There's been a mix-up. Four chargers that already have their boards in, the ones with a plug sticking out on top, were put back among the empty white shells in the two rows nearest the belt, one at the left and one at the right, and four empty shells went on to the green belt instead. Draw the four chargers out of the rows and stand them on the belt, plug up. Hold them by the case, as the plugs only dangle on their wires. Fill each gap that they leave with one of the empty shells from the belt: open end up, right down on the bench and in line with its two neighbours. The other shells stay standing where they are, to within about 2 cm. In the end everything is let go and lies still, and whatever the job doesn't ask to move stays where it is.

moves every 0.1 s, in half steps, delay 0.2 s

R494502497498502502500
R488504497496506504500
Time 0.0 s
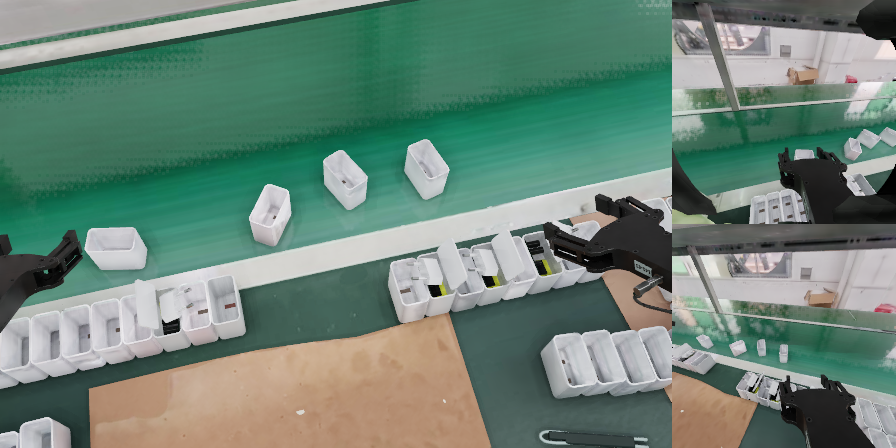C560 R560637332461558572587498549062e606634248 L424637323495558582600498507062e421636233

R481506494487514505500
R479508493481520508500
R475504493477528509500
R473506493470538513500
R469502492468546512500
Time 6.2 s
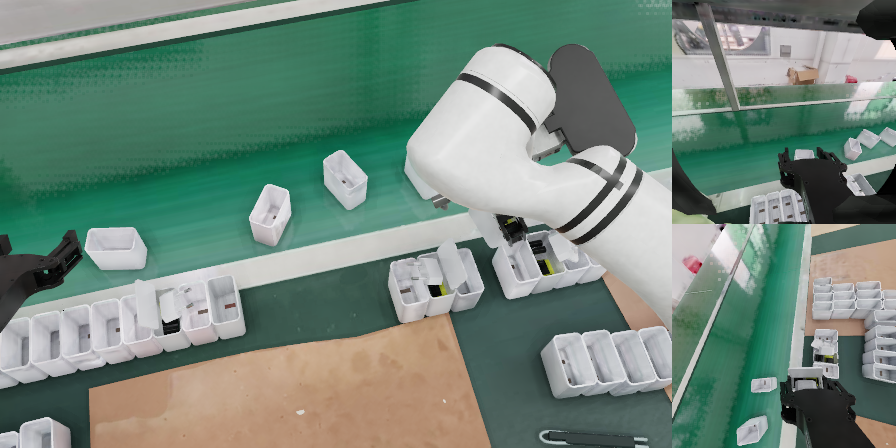C560 R545649343525590535543523412058e564587283 L424637323495558582600498507062e421636233

R575522583500458502490
R584520574500458502490
R576530553500466502490
R562540537500472502490
R532538520500480502490
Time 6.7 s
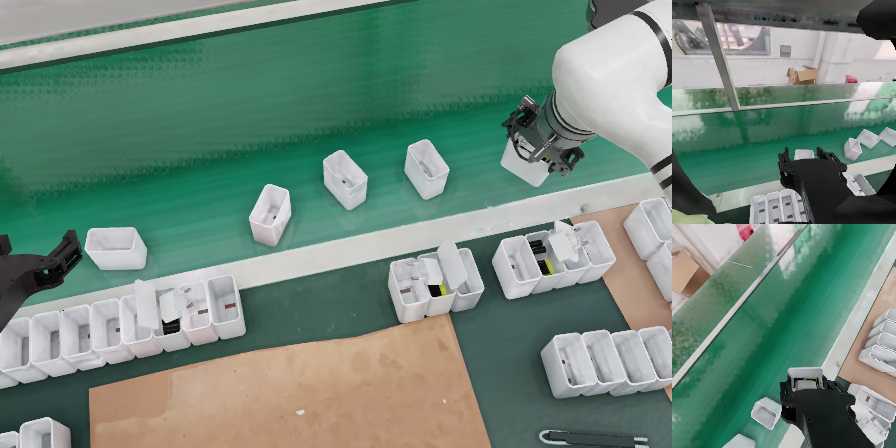C560 R559654364510590542574522436058e572589283 L424637323495558582600498507062e421636233

R511532507500490504490
R498518502500494502490
R502508500
hold
hold
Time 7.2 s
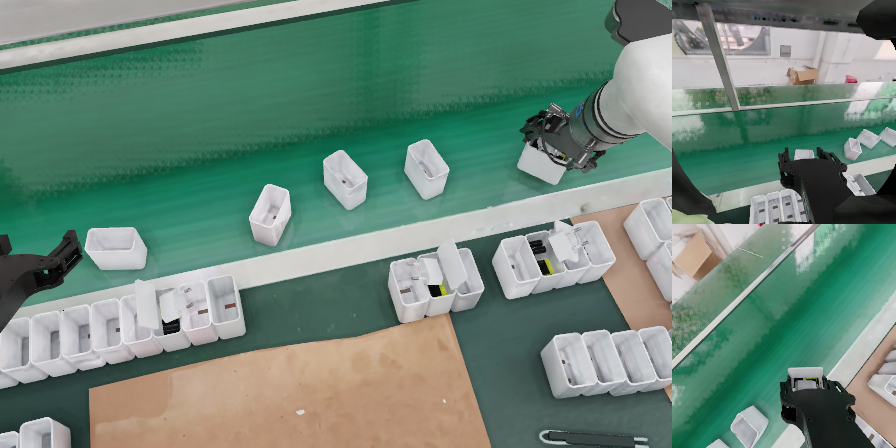C560 R567661370502590543583523449058e575593282 L424637323495558582600498507062e421636233

hold
R500504502499500512490
R500508504499502526490
R504510504500504518490
R506512503
R498506502500500502514
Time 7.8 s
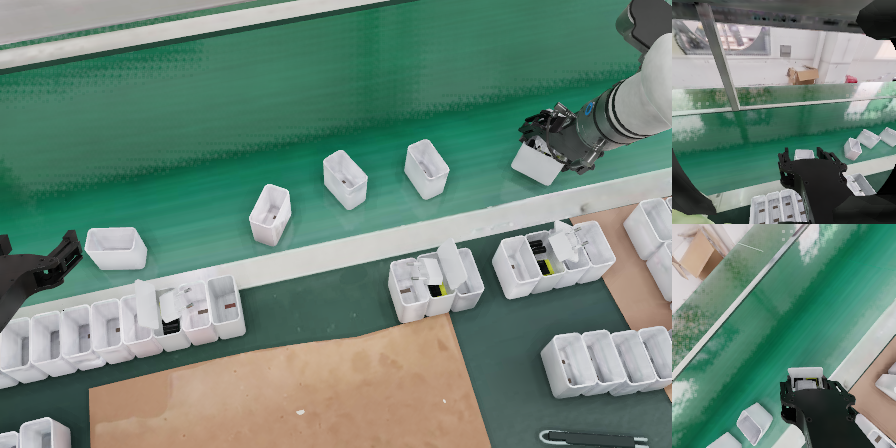C560 R567663370493590542581530449058e575594282 L424637323495558582600498507062e421636233

R498502500
hold
R494498499
hold
hold
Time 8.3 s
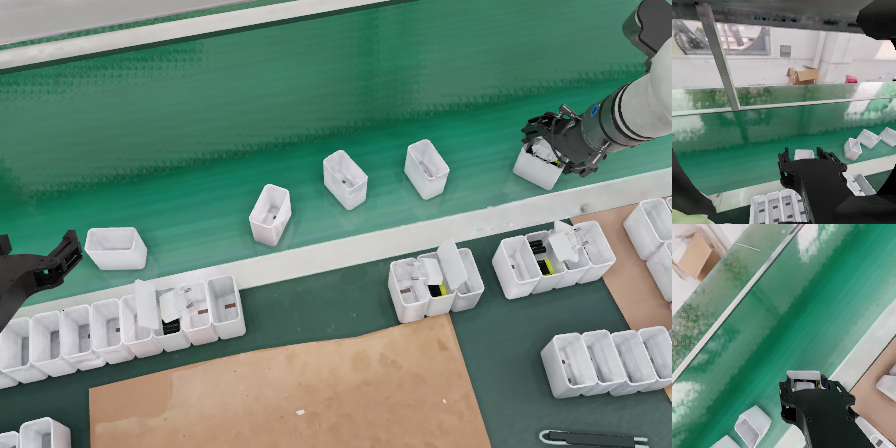C560 R567664370492590542580531449061e575594282 L424637323495558582600498507062e421636233

hold
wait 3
R498496498
R497490494
R496476485
R496464479
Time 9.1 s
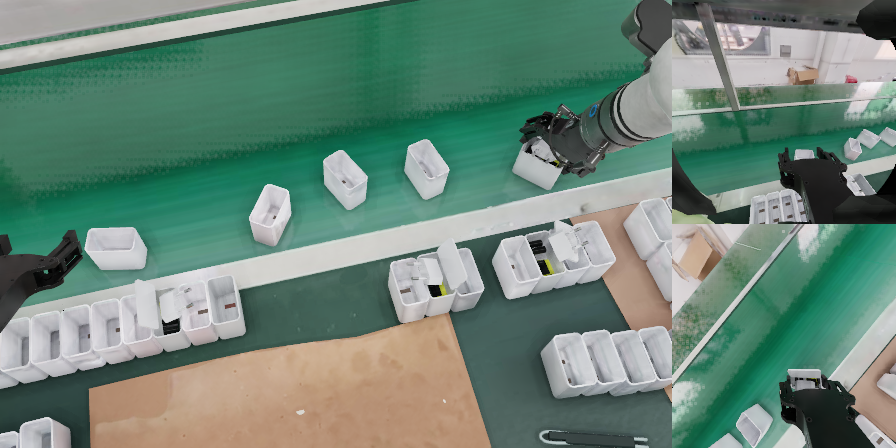C560 R566663370491590542580532449061e577594282 L424637323495558582600498507062e421636233

R494450469500506504492
R487442458497514508492
R452462462494520513478
R415482470494526519482
R390500475491526523473
